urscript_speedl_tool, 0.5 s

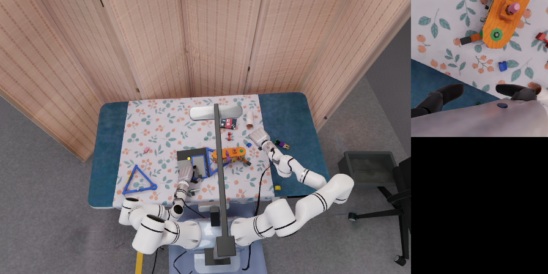R 253 1176 567, 0 100 1, -50 -1 87, 44, tips -9 93 126, -21 128 150, -26 82 95, -39 82 75, -56 86 66. L -63 1331 442, 82 56 11, -14 0 99, 27, tips 15 94 115, 38 125 140, 39 81 90, 54 82 79, 65 87 60. Camera 1359, -2 89 46, 100 2 0

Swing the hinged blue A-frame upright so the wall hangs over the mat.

speedl(in_tool([0.000, 0.000, 0.000, 0.00, 0.00, 0.00]), a=5) # right
rq_move(129) # right
set_thumb([0.000, 0.000, 0.000]) # right
set_index([0.000, 0.000, 0.000]) # right
set_middle([0.000, 0.000, 0.000]) # right
set_ring([0.000, 0.000, 0.000]) # right
set_little([0.000, 0.000, 0.000]) # right
speedl(in_tool([-0.094, 0.099, -0.106, 0.03, 0.06, 0.03]), a=5) # left
rq_move(171) # left
set_thumb([0.000, 0.000, 0.000]) # left
set_index([0.000, 0.000, 0.000]) # left
set_middle([0.000, 0.000, 0.000]) # left
set_ring([0.000, 0.000, 0.000]) # left
set_little([0.000, 0.000, 0.000]) # left
